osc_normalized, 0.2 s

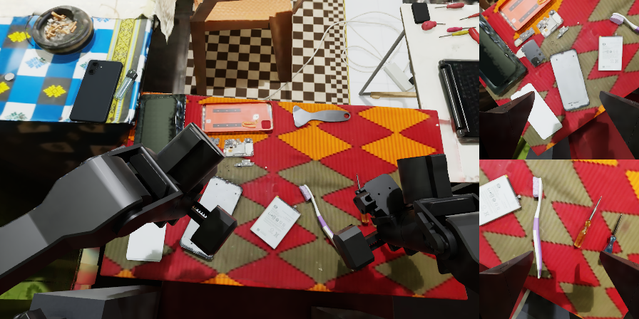R 245 -242 76, 21 13 -97, 53 -85 1, 86. L 249 77 137, 23 -15 -96, -57 -82 0, 86. Camera 133 -14 677, 34 3 -94, 8 -100 0

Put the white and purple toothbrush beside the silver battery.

[0.001, -0.063, 0.043, 0.004, 0.002, -0.008, -1.00, 0.000, 0.000, 0.000, 0.000, 0.000, 0.000, -1.00]
